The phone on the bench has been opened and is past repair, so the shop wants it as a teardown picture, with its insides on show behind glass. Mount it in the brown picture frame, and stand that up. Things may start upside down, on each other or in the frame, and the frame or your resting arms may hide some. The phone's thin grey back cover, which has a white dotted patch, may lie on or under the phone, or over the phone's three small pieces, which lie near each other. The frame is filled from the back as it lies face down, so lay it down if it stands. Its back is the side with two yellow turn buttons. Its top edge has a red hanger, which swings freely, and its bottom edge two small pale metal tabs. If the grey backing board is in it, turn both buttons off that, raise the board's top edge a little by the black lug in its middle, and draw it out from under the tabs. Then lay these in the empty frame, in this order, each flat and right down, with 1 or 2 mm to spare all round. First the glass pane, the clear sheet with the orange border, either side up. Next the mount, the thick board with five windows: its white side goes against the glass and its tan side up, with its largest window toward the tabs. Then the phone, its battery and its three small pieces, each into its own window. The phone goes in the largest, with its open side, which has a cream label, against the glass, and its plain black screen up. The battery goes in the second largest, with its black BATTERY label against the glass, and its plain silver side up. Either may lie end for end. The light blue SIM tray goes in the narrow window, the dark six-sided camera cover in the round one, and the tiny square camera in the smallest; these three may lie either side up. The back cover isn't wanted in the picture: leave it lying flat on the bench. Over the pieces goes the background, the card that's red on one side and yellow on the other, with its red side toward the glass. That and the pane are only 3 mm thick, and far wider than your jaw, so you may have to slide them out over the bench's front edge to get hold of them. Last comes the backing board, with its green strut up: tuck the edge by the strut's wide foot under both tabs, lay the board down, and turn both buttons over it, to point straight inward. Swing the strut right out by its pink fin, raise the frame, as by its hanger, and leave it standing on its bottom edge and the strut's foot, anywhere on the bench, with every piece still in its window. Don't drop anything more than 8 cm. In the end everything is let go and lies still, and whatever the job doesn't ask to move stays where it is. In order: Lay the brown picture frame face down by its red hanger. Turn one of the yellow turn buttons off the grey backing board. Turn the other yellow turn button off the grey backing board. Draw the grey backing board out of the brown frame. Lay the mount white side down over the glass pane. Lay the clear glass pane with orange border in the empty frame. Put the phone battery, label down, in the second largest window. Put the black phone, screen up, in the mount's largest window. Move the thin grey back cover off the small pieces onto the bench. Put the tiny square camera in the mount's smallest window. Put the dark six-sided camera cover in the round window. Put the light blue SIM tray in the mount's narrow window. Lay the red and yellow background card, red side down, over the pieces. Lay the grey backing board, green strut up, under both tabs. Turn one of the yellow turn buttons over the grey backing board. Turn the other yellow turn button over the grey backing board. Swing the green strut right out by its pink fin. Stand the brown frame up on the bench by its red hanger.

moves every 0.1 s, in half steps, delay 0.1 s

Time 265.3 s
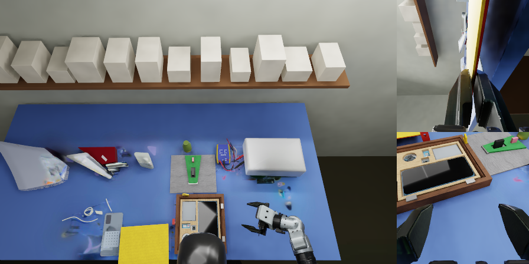C563 R543756290419551528533500594075e585722232 L442764247471506595502600495003e462720189

L541450547501542508498
L550462556499552508498
L558470561497556508498
L560474559497556508498
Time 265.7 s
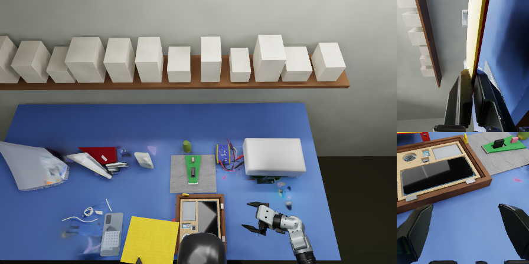C563 R543756290419551528533500594075e585722232 L449759256496508600497600492003e456714190

L562476559497556508498
L562476561497558508498
L562474561497558508498
L560474559497556508498
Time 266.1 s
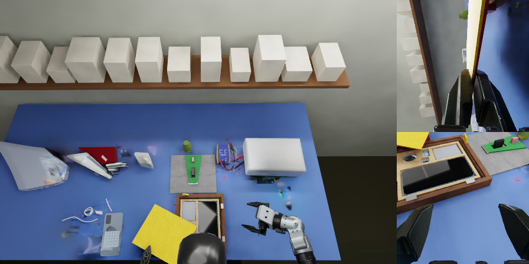C563 R543756290419551528533500594075e585722232 L458757266529515594488599488003e445714195

L558472559498554506498
L558472559498554504498
L558472559498556504498
L556472556496554504498
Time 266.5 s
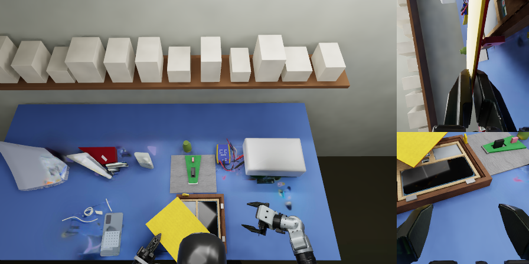C563 R543756290419551528533500594075e585722232 L468754276558521579479597489003e434714207

L554474556496554504498
L552476556494552504498
L552478556494552504498
L550482550490550503498
